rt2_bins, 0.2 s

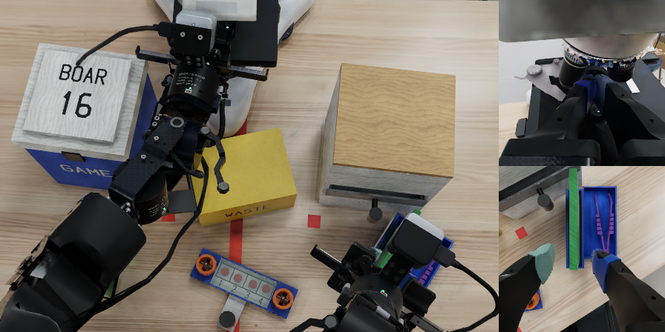R 196 -187 159, 50 -31 -81, -53 -85 0, 33. L 509 36 213, 98 -17 -11, -17 -99 0, 0. Camera 58 -25 903, 33 1 -94, 4 -100 0

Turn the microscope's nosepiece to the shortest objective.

0 128 128 128 128 128 128 168 131 130 129 127 129 129 255
